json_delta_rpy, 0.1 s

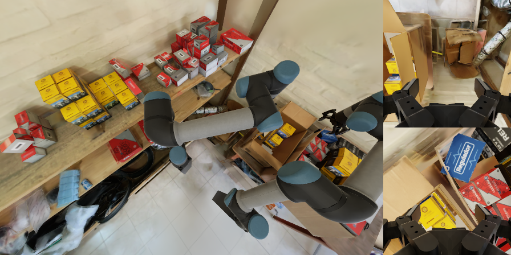R 717 -304 366, 7 -9 -99, -69 -72 2, 85. L 480 104 472, 24 -3 -97, 12 99 0, 85. Camera -56 142 1049, 30 25 -92, 65 -76 1

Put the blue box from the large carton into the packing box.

{"right": {"position": {"x": 3.6, "y": -9.5, "z": 0.0}, "rotation": {"roll": -0.5, "pitch": -0.4, "yaw": -3.7}}}
